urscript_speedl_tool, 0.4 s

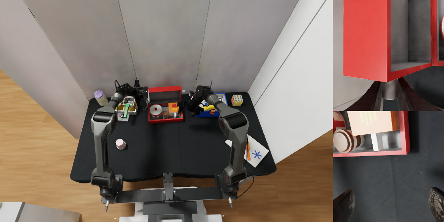R 92 908 583, -36 93 -1, 93 36 -3, 79. L -176 918 745, 34 80 50, 7 50 -86, 16. Camera 1042, -2 83 55, 100 3 0

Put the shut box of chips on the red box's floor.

speedl(in_tool([-0.056, 0.061, -0.044, 0.62, -0.12, 0.28]), a=5) # right
rq_move(51) # right
speedl(in_tool([0.000, 0.000, 0.000, 0.00, 0.00, 0.00]), a=5) # left
rq_move(255) # left
